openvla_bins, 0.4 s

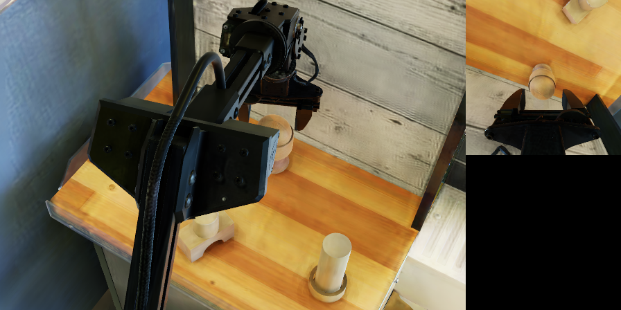R 46 -47 772, 3 46 89, -99 -11 9, 55. Camera 681, 0 -60 -80

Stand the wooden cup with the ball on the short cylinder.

129 128 129 128 128 128 255
